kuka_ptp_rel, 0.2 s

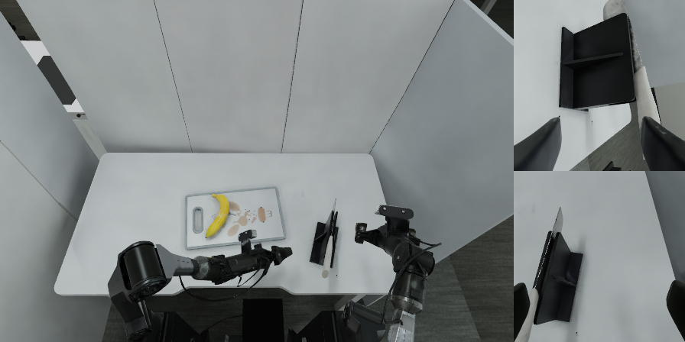R joints -21 45 -45 11 57 -19, 209 -352 272, 64 -8 -77, -12 -99 0, 99. L joints -62 101 -37 5 -37 -70, 190 -97 141, 36 -84 -41, -18 -49 85, 59. Camera -135 -1 1050, 57 -2 -82, 0 -100 2

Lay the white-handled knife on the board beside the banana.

R: GRIP(99.8)
L: PTP_REL {A1 -2.69, A2 3.74, A3 -0.70, A4 -0.39, A5 -7.12, A6 -4.12}
L: GRIP(59.8)
